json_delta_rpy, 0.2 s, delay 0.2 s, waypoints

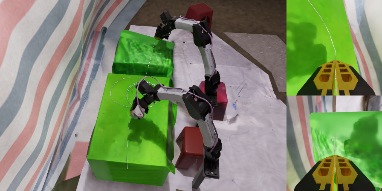R 418 -596 108, 55 -24 -80, -83 -6 -55, 0. L 469 66 77, 61 28 -74, 80 -21 57, 0. Camera 283 762 1192, 10 -60 -80, -99 -17 0

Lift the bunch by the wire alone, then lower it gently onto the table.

{"right": {"position": {"x": -7.2, "y": -3.1, "z": -53.3}, "rotation": {"roll": 1.8, "pitch": 6.8, "yaw": -1.5}}, "left": {"position": {"x": -6.0, "y": -0.6, "z": -47.0}, "rotation": {"roll": -8.1, "pitch": 9.8, "yaw": -1.1}}}
